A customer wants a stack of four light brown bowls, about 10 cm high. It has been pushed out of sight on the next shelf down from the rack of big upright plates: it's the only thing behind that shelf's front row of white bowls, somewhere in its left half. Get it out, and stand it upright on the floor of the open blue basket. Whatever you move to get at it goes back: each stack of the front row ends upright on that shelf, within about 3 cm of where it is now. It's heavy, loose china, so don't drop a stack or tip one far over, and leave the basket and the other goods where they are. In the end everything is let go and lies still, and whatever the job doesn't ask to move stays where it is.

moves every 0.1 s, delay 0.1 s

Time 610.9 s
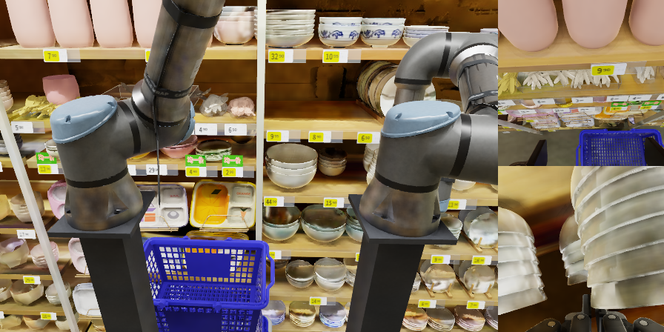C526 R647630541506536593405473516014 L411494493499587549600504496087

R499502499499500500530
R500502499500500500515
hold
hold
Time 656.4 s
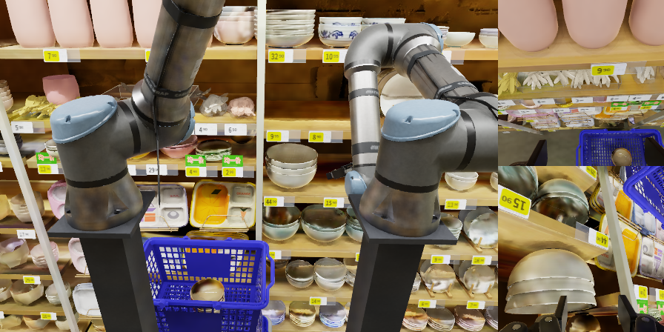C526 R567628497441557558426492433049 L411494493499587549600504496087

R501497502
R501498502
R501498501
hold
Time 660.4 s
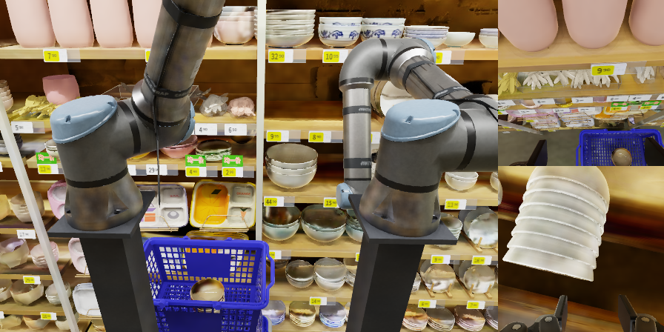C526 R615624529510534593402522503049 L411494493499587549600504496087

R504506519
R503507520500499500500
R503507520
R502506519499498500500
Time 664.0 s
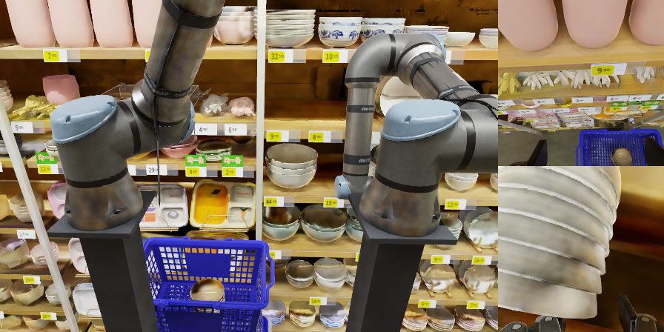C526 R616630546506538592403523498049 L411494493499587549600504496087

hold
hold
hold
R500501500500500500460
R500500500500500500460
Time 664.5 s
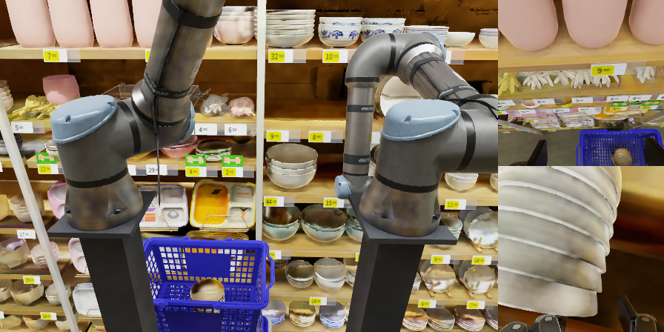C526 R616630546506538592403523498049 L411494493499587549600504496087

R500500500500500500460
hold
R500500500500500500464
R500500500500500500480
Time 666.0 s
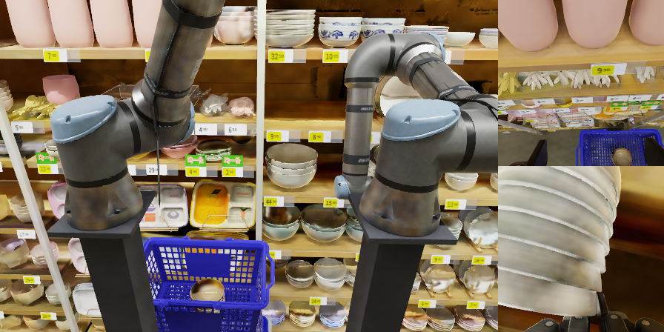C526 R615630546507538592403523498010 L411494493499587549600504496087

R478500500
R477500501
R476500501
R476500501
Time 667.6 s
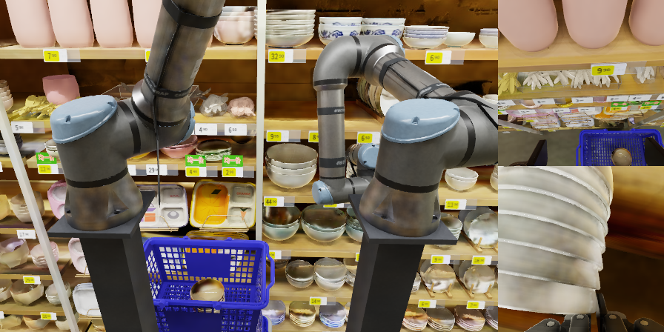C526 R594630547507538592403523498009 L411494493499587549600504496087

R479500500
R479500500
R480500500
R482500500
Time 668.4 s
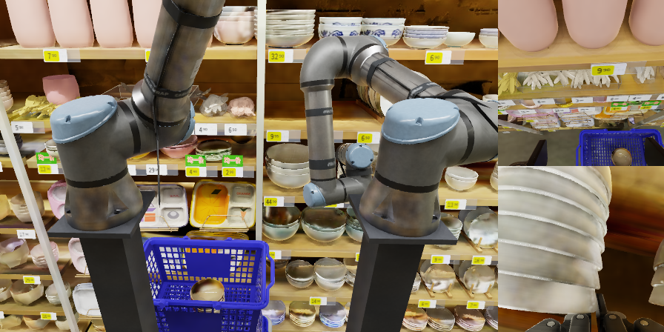C526 R585630548507538592403523498009 L411494493499587549600504496087

R488499500
R489499500
R490499500
R491499500
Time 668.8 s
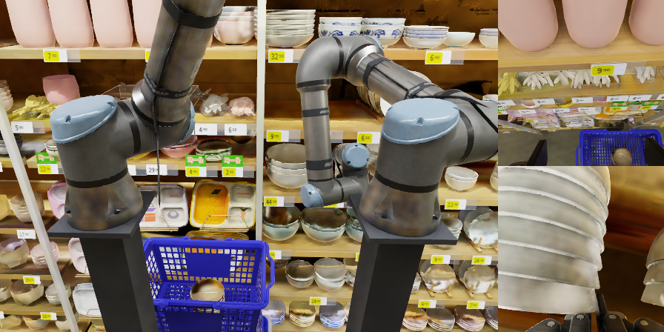C526 R583630548507538592403523498009 L411494493499587549600504496087

R492499500
R493499501
R494499501
R494499501
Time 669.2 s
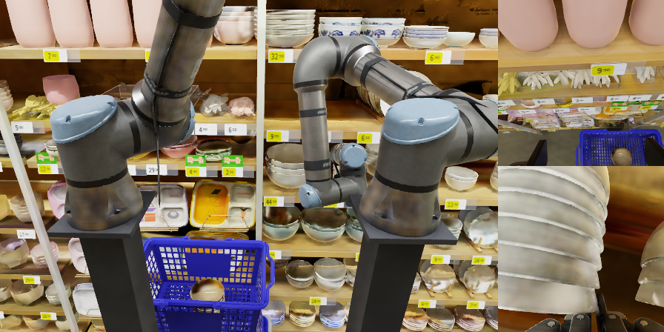C526 R581631548507538592403523498008 L411494493499587549600504496087

R494499501
R495499501
R495499501
R495499500
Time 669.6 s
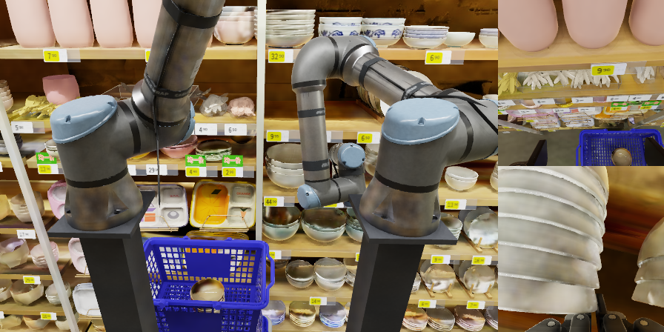C526 R580631548507538592403523498008 L411494493499587549600504496087

R495499500
R495498500
R495498500
R495498501
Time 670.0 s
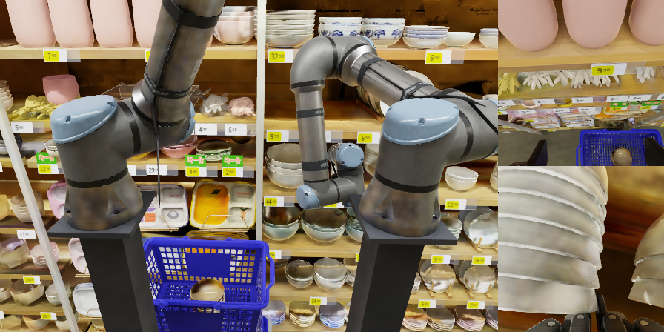C526 R579631548507538592403523498008 L411494493499587549600504496087

R495499501
R496499501
R497499501
R497498501
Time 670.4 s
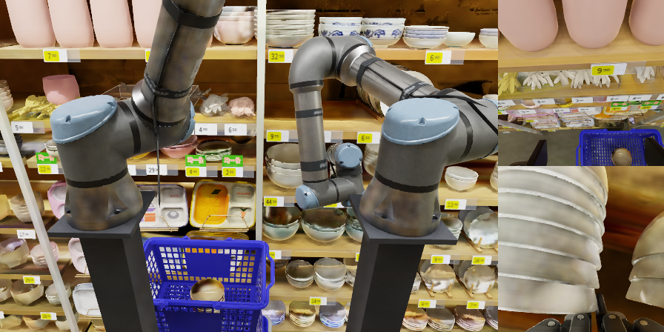C526 R578631548507538592403523498008 L411494493499587549600504496087

R498498501
R499498500
hold
hold
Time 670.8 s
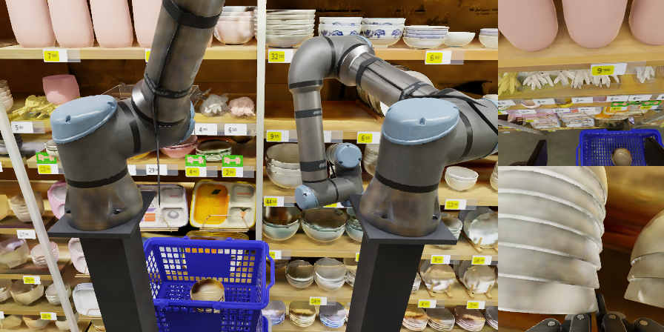C526 R577631548507538592403523498008 L411494493499587549600504496087

hold
hold
hold
hold
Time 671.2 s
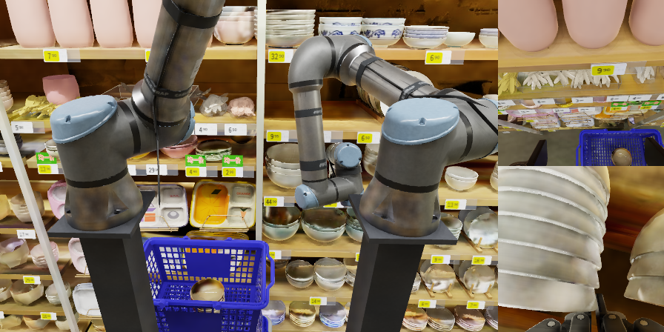C526 R577630548506538592403523497008 L411494493499587549600504496087

hold
hold
hold
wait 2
R500501500500500500540
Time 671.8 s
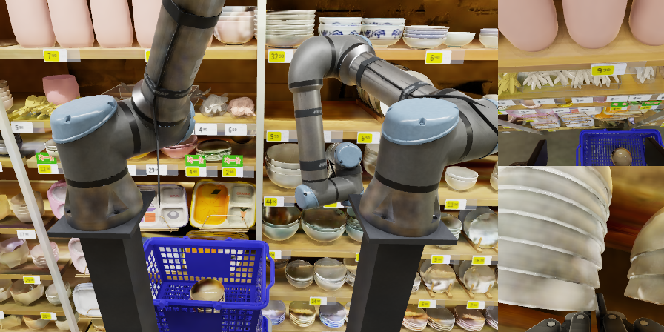C526 R577630548506538592403523497008 L411494493499587549600504496087

R500501500500500500540
R500501500500500500540
R500501500500500500540
R500502500499500500529
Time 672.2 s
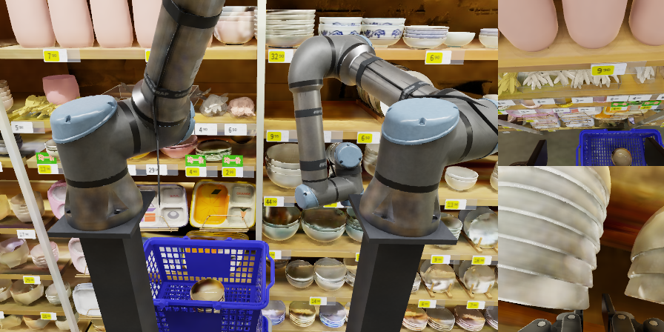C526 R577630549506537593403523498028 L411494493499587549600504496087

R500502500499500500514
R500502500
hold
hold
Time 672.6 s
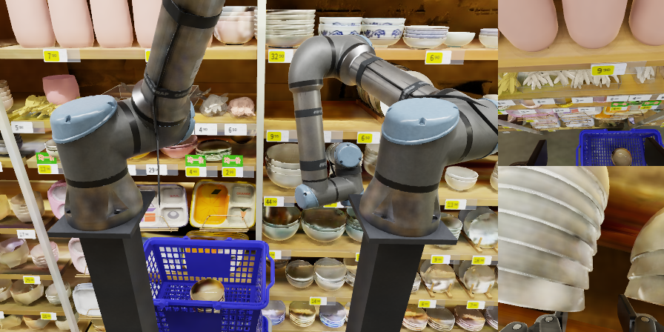C526 R577630549506538592403523497049 L411494493499587549600504496087

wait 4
R499497495
R499495490
R499493485
R498492481
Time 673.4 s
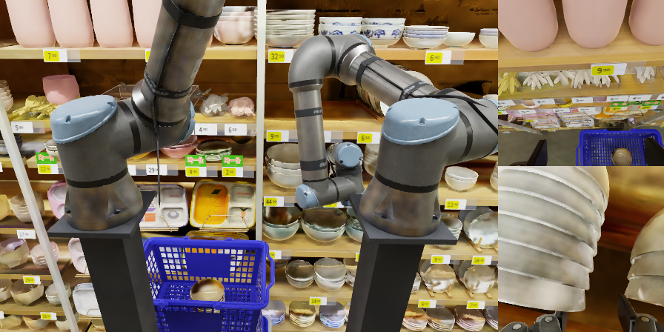C526 R577630548506538592403522498049 L411494493499587549600504496087

R498491479
R498491478
R498491477
R499492481
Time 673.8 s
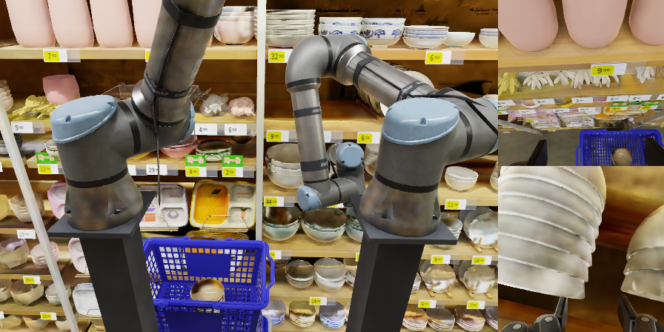C526 R577628543506538592403522498049 L411494493499587549600504496087

R499492481
R499493480
R499492479
R499492477
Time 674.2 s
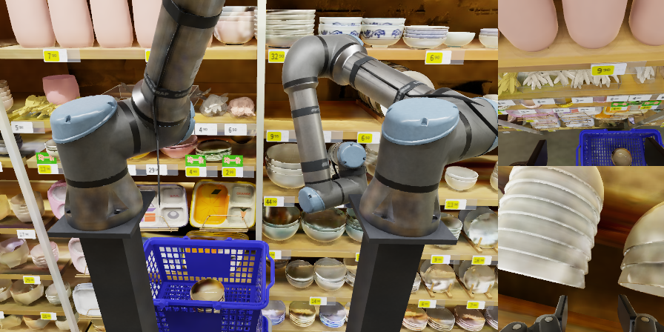C526 R577626538506538592403522498049 L411494493499587549600504496087

R499493476
R499493476
R499493477
R499494479
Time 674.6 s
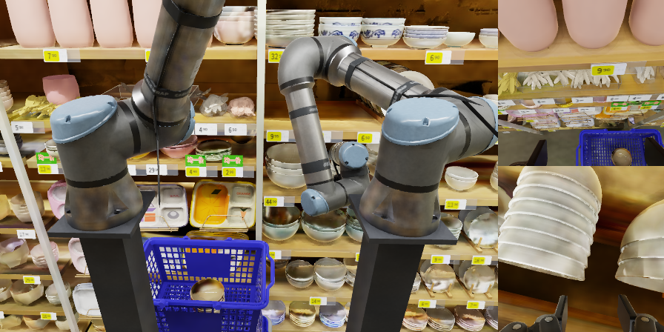C526 R576623533506538592403522498049 L411494493499587549600504496087

R499495481500500499505
R499495482500500499505
R499496483500500499505
R499496485500500500505
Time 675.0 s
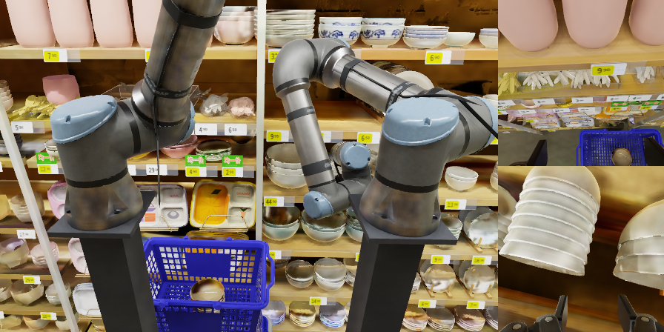C526 R576622528507538592403523498051 L411494493499587549600504496087

R499497486
R499497487
R500497488
R500498489
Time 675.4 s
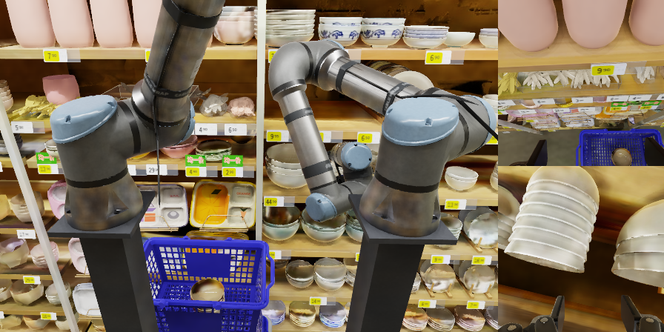C526 R575620525507537592403522498054 L411494493499587549600504496087

R500498490
R500499491
R500499492
R500499493
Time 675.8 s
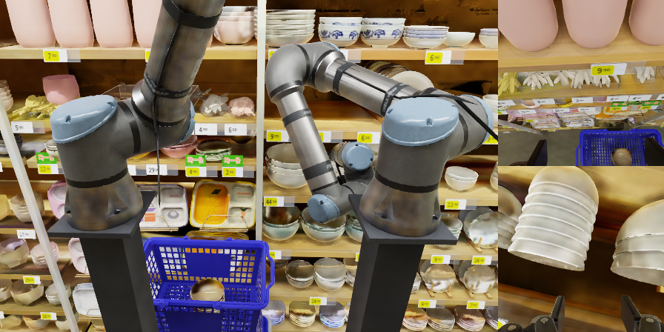C526 R575619523506537593403522498054 L411494493499587549600504496087

R500499494
R500500495
R500500495
R500500495
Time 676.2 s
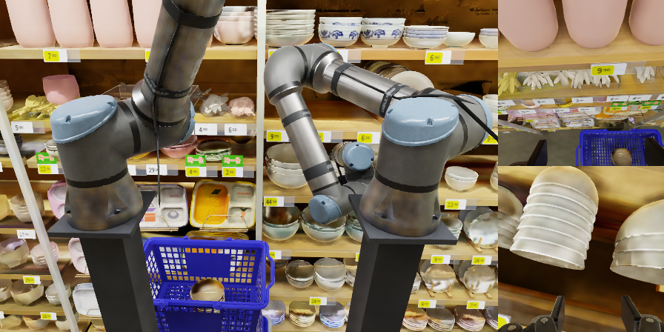C526 R575619522506537593403522498054 L411494493499587549600504496087

R500500495
R500500495
R500500495
R500500495
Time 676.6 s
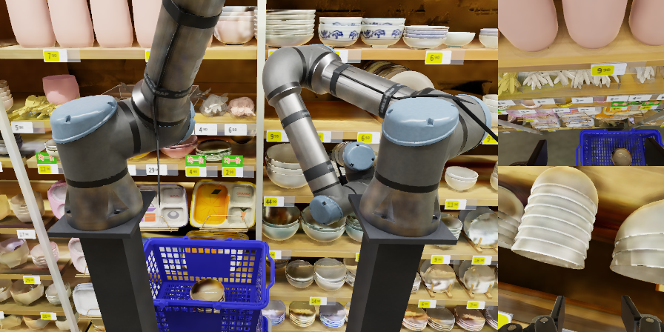C526 R575618521506537593403522498054 L411494493499587549600504496087

R500501495
R500501495
R500500496
R500500496
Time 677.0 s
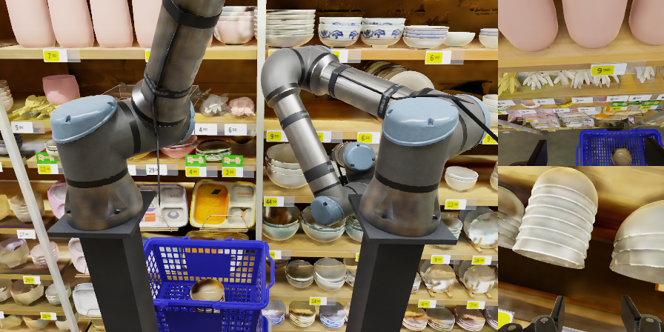C526 R575618520506537593403522498054 L411494493499587549600504496087

R500500496
R500501497
R500501497
R500501498
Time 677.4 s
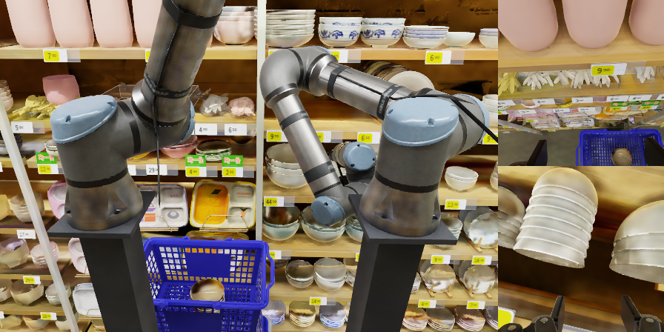C526 R575618519506537593403522498054 L411494493499587549600504496087

R500501498
R500501499
hold
hold
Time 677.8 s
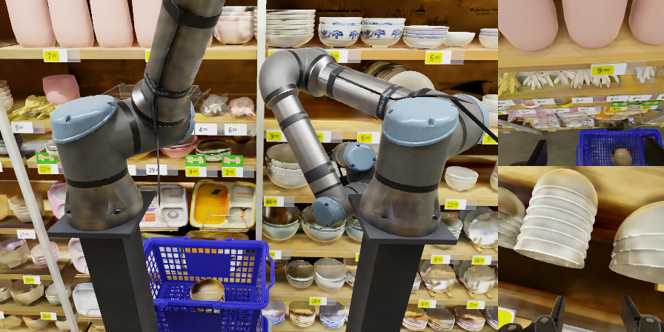C526 R575618519506538592403522498054 L411494493499587549600504496087

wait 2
R501502501
R504505502499499499500
R509510504497498499500
R516516506496497499500
R523522508495496499500
R529526510494494499500
R536528510494493500500
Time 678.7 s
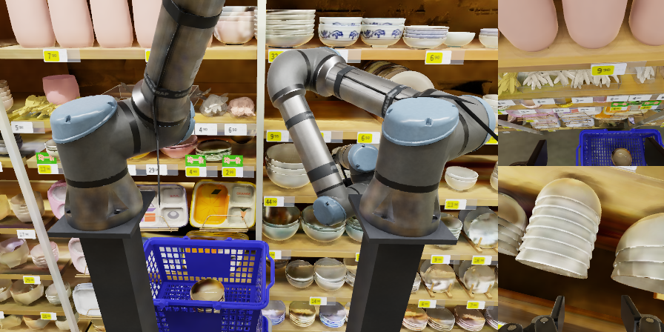C526 R579622519505541591403523495054 L411494493499587549600504496087

R543529510494492500500
R549528509495491501500
R556525506497490501500
R561521503499490501500
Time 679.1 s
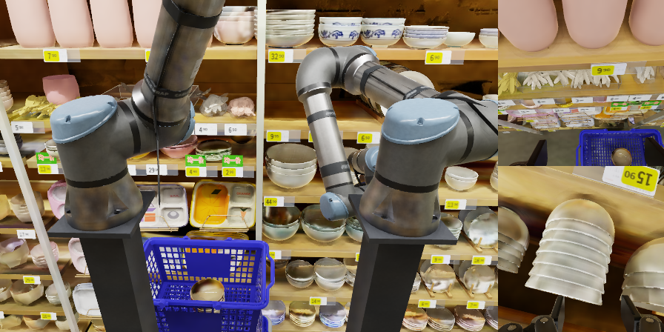C526 R588630521499546589403523487054 L411494493499587549600504496087

R566516499501489501500
R570510494503489501500
R572504488505489501500
R573498483507490501500
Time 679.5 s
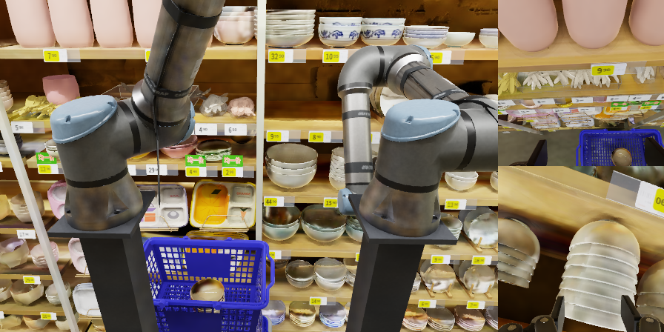C526 R603635521491546588405522478054 L411494493499587549600504496087

R572493477509490500500
R570488473510491500500
R566485470511492499500
R559484469511493499500
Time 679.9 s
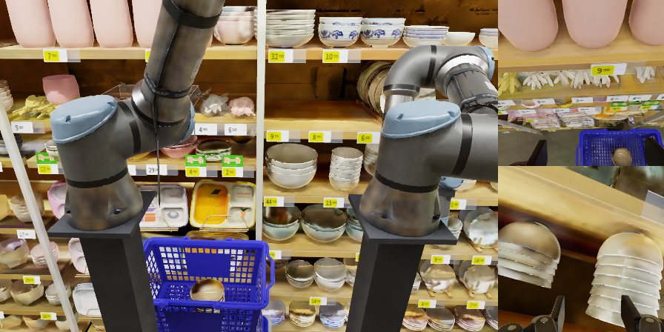C526 R620634515483541590407523472054 L411494493499587549600504496087

R551484470510495498500
R542485473509496498500
R531488480507497499500
R520491487505498499500
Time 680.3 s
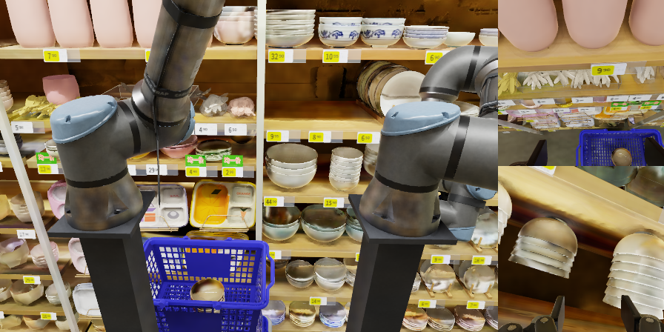C526 R632631508479534592408526469054 L411494493499587549600504496087

R512494493503499499500
R507496497
R504497499
R503497500
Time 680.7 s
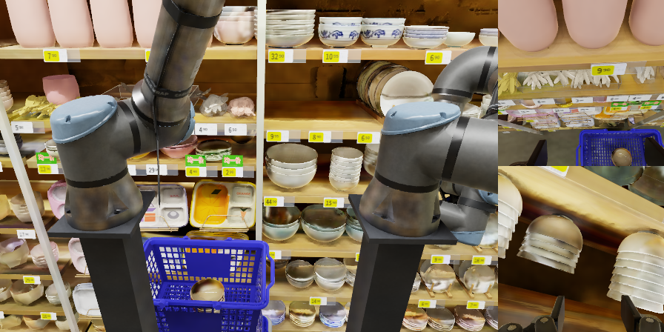C526 R636630505478531592409527469054 L411494493499587549600504496087

R502497501
R501498501
hold
hold
